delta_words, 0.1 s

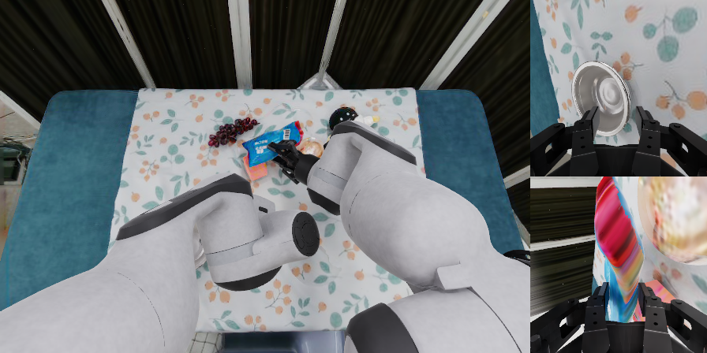R 31 781 366, -65 48 59, 22 86 -45, 33. L -115 763 120, -55 83 8, 81 56 -15, 42. Camera 865, 0 93 36, 100 0 0

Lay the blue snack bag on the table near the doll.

R right 2 up 8 near 3 tipnear 1 close 33 L left 29 up 16 near 11 tipnear 1 ccw 3 tipright 12 open 40
